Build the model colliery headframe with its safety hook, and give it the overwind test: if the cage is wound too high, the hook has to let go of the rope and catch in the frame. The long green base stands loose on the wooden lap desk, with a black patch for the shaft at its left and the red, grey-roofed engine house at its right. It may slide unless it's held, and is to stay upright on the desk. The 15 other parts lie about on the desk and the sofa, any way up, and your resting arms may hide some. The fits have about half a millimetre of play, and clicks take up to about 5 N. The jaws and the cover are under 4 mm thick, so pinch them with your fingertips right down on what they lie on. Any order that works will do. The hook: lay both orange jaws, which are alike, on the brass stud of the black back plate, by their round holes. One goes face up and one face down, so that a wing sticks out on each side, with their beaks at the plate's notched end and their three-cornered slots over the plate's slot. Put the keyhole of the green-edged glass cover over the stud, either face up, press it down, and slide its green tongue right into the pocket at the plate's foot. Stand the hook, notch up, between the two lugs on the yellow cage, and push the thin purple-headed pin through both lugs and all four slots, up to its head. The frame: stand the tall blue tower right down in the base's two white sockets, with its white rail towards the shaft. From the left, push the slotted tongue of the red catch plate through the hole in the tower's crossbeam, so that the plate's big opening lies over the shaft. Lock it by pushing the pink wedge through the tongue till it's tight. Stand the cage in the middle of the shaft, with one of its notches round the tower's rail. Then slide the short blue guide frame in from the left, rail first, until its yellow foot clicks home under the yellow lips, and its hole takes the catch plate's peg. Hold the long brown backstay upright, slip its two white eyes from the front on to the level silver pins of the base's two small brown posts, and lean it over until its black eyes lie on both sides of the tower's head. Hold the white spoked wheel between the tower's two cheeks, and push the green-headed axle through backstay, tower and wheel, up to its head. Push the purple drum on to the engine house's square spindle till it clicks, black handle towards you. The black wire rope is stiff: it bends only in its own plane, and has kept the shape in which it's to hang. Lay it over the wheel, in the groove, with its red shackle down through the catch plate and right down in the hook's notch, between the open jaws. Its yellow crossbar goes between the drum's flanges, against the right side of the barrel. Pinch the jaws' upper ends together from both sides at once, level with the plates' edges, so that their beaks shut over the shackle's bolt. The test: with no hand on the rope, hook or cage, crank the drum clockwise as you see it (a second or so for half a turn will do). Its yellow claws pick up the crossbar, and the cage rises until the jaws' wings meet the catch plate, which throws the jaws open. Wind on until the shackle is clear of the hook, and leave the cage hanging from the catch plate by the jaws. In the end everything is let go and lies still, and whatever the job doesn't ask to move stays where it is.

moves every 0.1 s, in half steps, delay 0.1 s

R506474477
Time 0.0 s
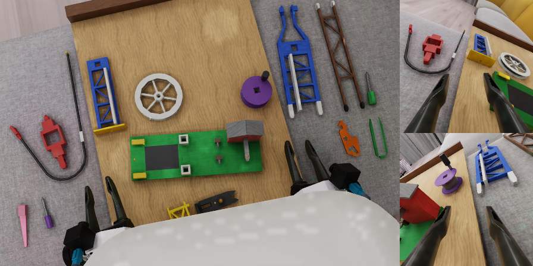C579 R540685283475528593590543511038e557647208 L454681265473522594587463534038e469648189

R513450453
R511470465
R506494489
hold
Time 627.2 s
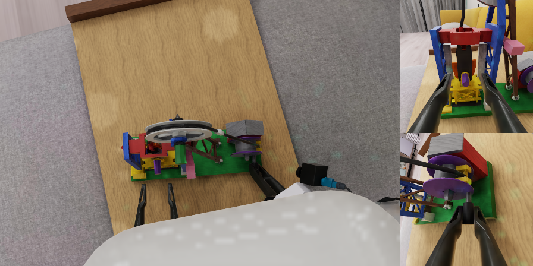C579 R520684272451550572576564507012e573634246 L481664262498500600600500502033e466646184

R476506496
R484502496
R484498496
R482496497
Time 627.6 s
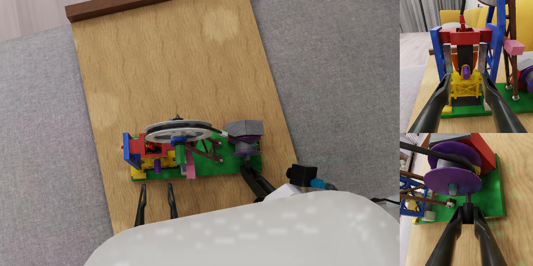C579 R517685272452550572576564506012e570636246 L481664262498500600600500502033e466646184

R480494497
R480490497
R478484497
R480478497
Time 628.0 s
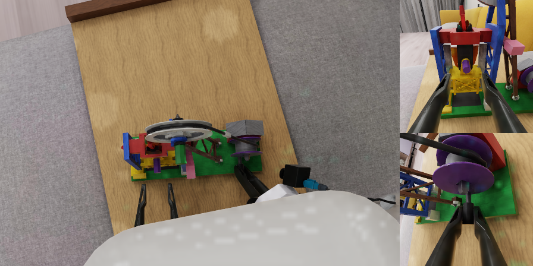C579 R514684271452551572577564506012e568636247 L481664262498500600600500502033e466646184

R486474498
R494474501
R500476502
R502484502
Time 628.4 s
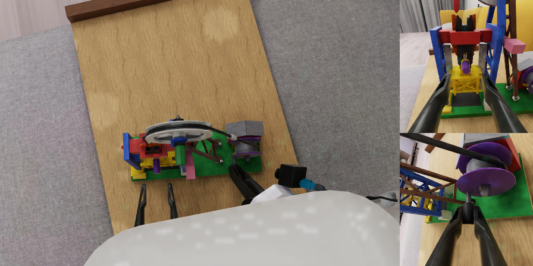C579 R512679271451550571576565507012e568635248 L481664262498500600600500502033e466646184

R502494502
hold
hold
hold
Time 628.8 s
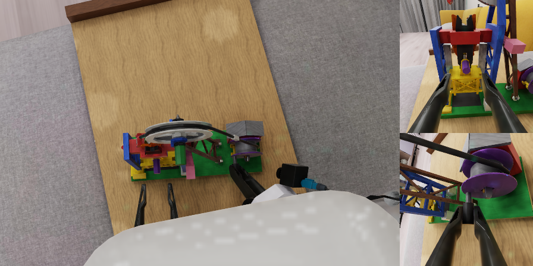C579 R512678271451550571576565507012e569635248 L481664262498500600600500502033e466646184

R500498502500500500514
R500498502500500500513
R500500502500500500510
hold
hold
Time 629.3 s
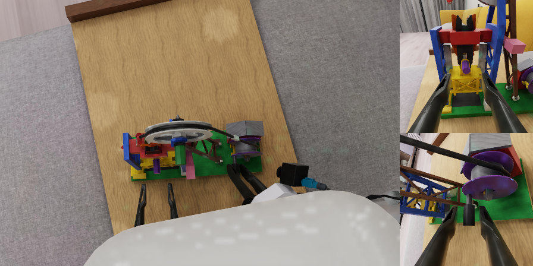C579 R512678271451550571576565507023e569634248 L481664262498500600600500502033e466646184

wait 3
R505494491
R511488481
R510494485
R510494487
R510492485
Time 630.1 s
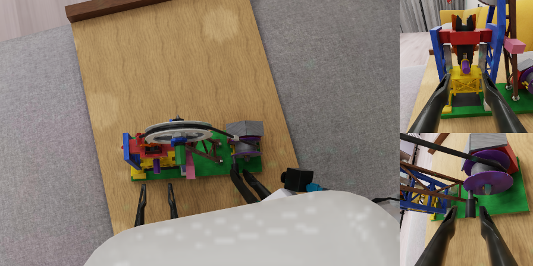C579 R513676269451550571576565506023e571634247 L481664262498500600600500502033e466646184

R510492485
R510492485
R510492487
R510494489
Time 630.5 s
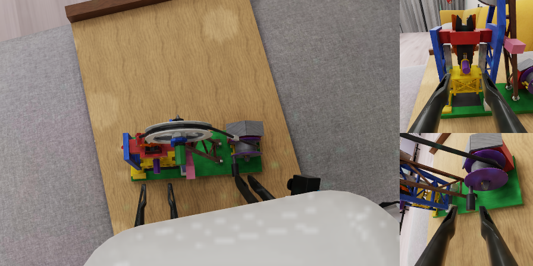C579 R515674266451550571576565506023e573633247 L481664262498500600600500502033e466646184

R507494491
R505496491
R505496491
R507496491
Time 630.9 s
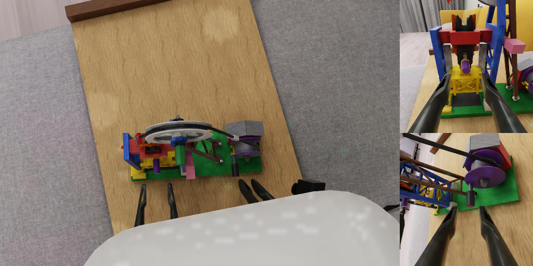C579 R516673264451550571576565506023e574633246 L481664262498500600600500502033e466646184

R507496493
R505496493
R505496493
R505496493
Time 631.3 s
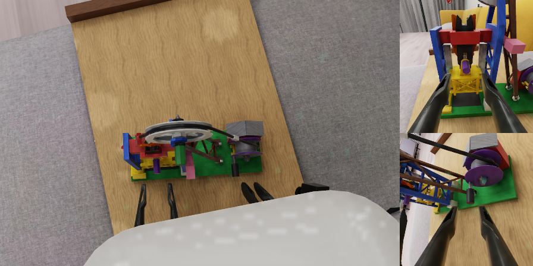C579 R517672263451550571576565506023e575633246 L481664262498500600600500502033e466646184

R505498495e497496506
R503498494e497496508
R501496496
R503496496
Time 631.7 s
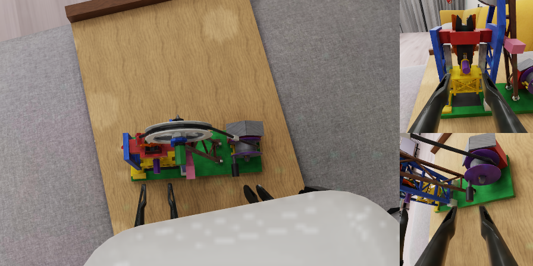C579 R518672262451550571576565506023e576632246 L481664262498500600600500502033e466646184

R503496496
R503498496
R503498496
R505498495
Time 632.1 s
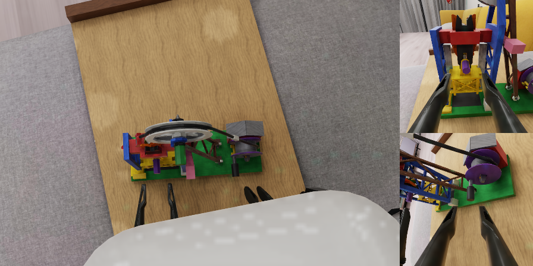C579 R518671261451550571576565506023e576632246 L481664262498500600600500502033e466646184

R505498495
R505498495
R503496496
R503498496
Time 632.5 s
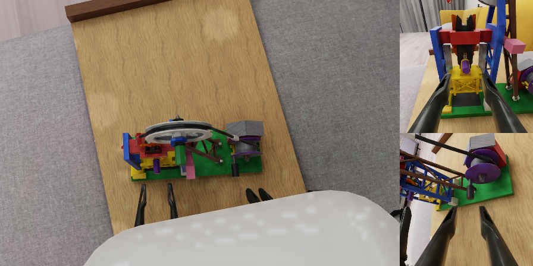C579 R519670260451550571576565506023e576632246 L481664262498500600600500502033e466646184

hold
hold
hold
hold
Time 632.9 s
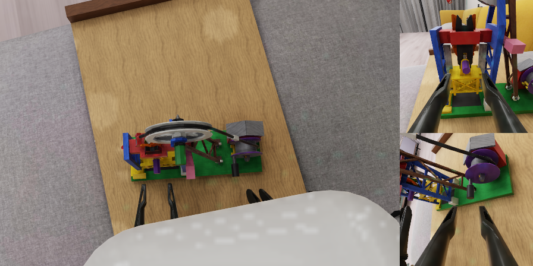C579 R519670260451550571576565506023e577632246 L481664262498500600600500502033e466646184

hold
hold
hold
hold
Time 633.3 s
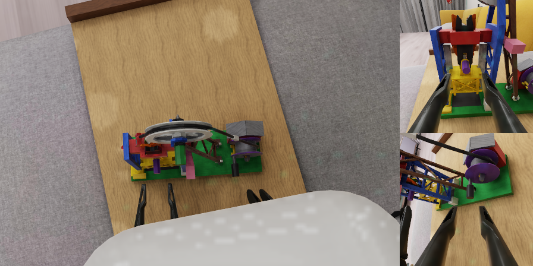C579 R519670260451550571576565506023e577632246 L481664262498500600600500502033e466646184

hold
hold
hold
hold
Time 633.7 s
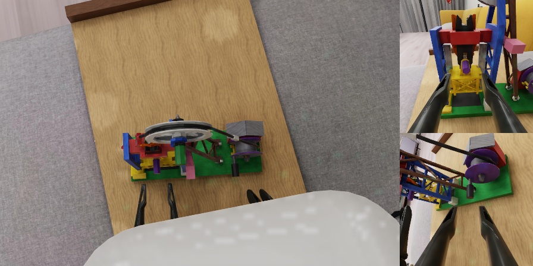C579 R519670260451550571576565507023e577632246 L481664262498500600600500502033e466646184

done
